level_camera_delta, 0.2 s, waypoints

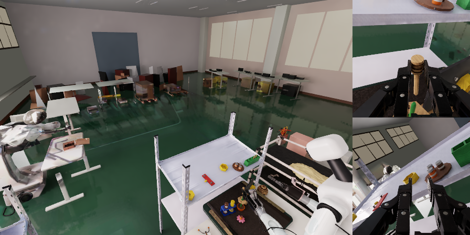R 790 1058 1095, -72 -20 67, 47 56 68, 22. L 582 1174 1069, -12 17 98, 98 -12 14, 17. Camera 1421, 0 42 91, 100 0 0

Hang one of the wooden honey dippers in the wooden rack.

R500500500 L502506500499498512483
